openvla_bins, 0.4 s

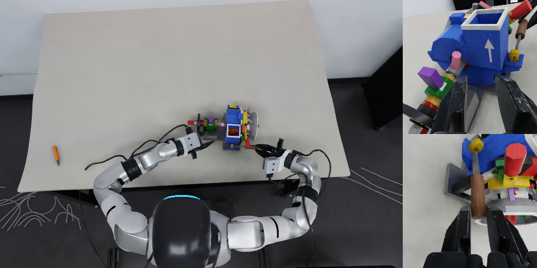R 194 49 1003, -74 -31 60, 3 -91 -42, 13. L 29 12 990, 87 -27 42, 34 93 -11, 25. Camera 1051, -1 -34 -94

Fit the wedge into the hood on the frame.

124 128 128 128 128 128 0 128 128 128 128 128 128 80
